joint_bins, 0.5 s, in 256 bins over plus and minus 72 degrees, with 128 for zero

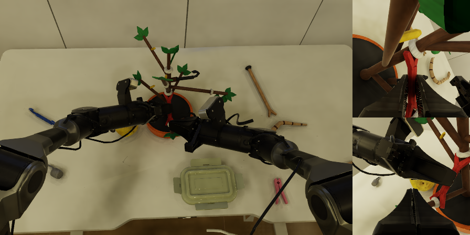R joints 18 113 -59 -71 -52 61, 386 -12 145, 34 89 -30, 81 -44 -38, 0. L joints -19 121 -73 73 -43 -103, 452 8 120, 41 -83 -37, -37 -53 76, 10. Camera -2 0 855, 50 -2 -86, 1 -100 3

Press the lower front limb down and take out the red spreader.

126 134 130 124 121 124 0 128 128 128 128 128 128 0
